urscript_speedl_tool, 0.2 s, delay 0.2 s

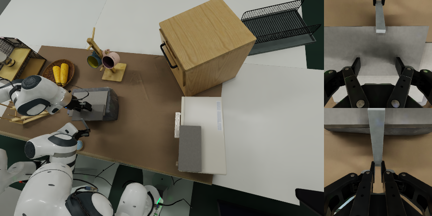R -587 845 182, 4 92 40, 100 -3 -4, 14. L -583 784 299, 1 100 0, -100 1 3, 70. Camera 921, -14 93 34, 99 15 0

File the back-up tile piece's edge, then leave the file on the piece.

speedl(in_tool([0.002, 0.115, -0.003, -0.01, -0.15, 0.01]), a=5) # right
rq_move(255) # right
speedl(in_tool([0.000, 0.000, 0.000, 0.00, 0.00, 0.00]), a=5) # left
rq_move(51) # left
